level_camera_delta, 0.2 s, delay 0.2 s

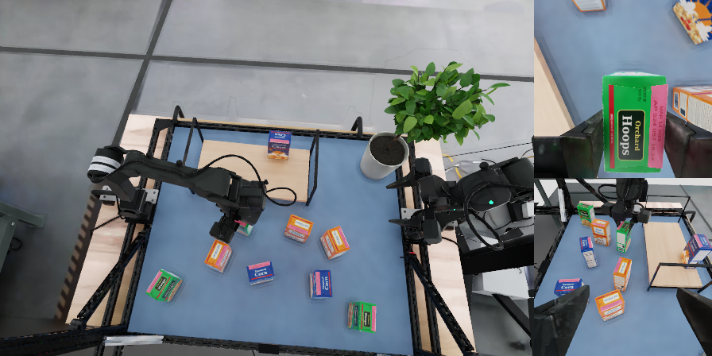R 308 672 225, -81 59 7, 9 0 100, 80. L -71 893 251, 15 99 -7, -43 0 -90, 40. Camera 1016, 1 92 39, 100 -2 0

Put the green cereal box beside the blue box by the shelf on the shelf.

R500500500 L500472500500500500496
